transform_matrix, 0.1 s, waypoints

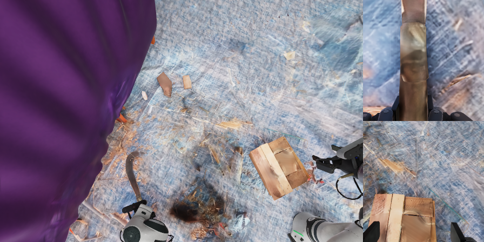R 351 -323 401, 50 -2 -86, 0 -100 2, 89. L 420 491 12, 7 0 -100, -9 -100 0, 35. Camera 495 240 1258, 24 -12 -96, -43 -90 0
right matrix: 0.864 0.001 0.503 0.351 0.012 -1.000 -0.019 -0.323 0.503 0.022 -0.864 0.401; gripper: 0.089
left matrix: 0.994 -0.088 0.070 0.420 -0.088 -0.996 -0.004 0.491 0.070 -0.002 -0.998 0.012; gripper: 0.035

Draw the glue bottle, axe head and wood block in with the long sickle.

left matrix: 0.993 -0.096 0.072 0.419 -0.096 -0.995 -0.007 0.487 0.072 0.000 -0.997 0.025; gripper: 0.000
